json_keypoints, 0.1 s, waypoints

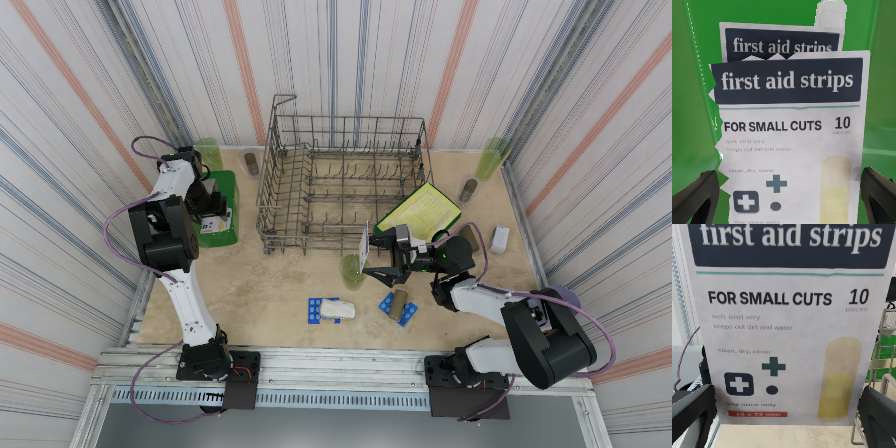R 198 -49 252, 0 99 11, 100 0 -2, 74. L 397 393 75, 1 -3 -100, 16 -99 3, 74. Camera -165 10 952, 54 1 -84, 2 -100 0
{"right": {"points": [198.0, -168.5, 239.0, 150.6, -49.4, 252.8, 244.7, -49.0, 250.8]}, "left": {"points": [396.2, 395.9, 195.2, 404.9, 346.3, 76.6, 389.8, 438.8, 73.8]}}

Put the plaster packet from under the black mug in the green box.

{"right": {"points": [198.3, -169.2, 238.7, 153.2, -50.2, 252.7, 242.4, -49.6, 250.6]}, "left": {"points": [399.3, 396.6, 179.8, 405.6, 342.4, 60.3, 390.0, 448.4, 59.4]}}
